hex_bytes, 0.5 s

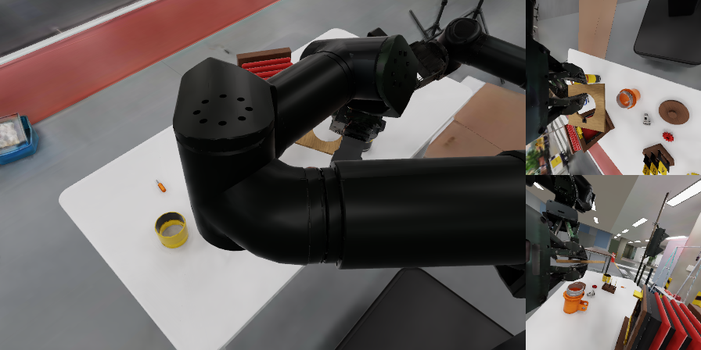R 162 552 645, -86 17 -47, 0 94 33, 7. L 184 565 579, 10 83 55, -94 -11 33, 24. Camera 789, 0 77 63, 100 0 0

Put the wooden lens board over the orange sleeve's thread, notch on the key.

80A80980C7FA80B80BFFF80D7FD7FC8067E9818923
